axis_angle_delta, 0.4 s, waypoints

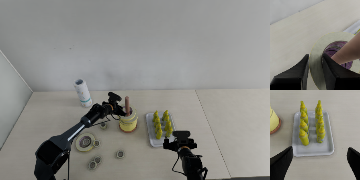R 217 -303 204, 76 -5 -65, -4 -100 3, 99. L 433 8 199, 58 -38 -72, -55 -84 -1, 24. Camera -92 -54 963, 66 -4 -75, -4 -100 2

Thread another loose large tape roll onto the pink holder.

right rotation: 0.27 0.73 0.62 0.1; gripper: 10.0
left position: 0.5 -0.5 -4.2; rotation: -0.94 0.08 0.34 0.6; gripper: 0.0
